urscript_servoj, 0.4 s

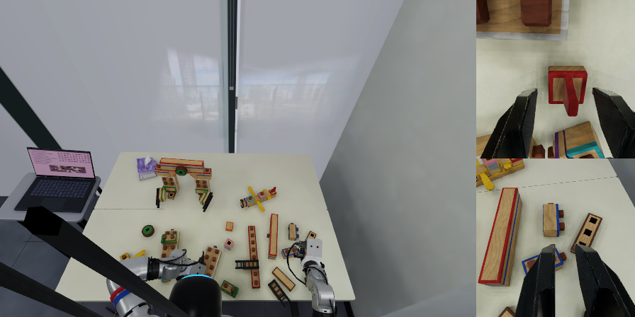R joints 10 -62 -46 -18 77 62 -8, 271 -349 150, 83 -12 -55, -15 -99 -1, 16. L joints -88 58 -91 -31 -21 61 -55, 225 108 26, 0 0 -100, -96 27 1, 47. Camera -62 -68 1000, 68 -4 -73, -3 -100 2
servoj([0.1765, -1.0844, -0.7966, -0.3162, 1.3474, 1.0747, -0.1426]) # right
rq_move(206) # right
servoj([-1.5350, 1.0071, -1.5865, -0.5336, -0.3638, 1.0725, -0.9661]) # left
rq_move(108) # left

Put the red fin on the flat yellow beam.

rq_move(207) # right
servoj([-1.4995, 0.9912, -1.6047, -0.5122, -0.3441, 1.0529, -0.9360]) # left
rq_move(242) # left
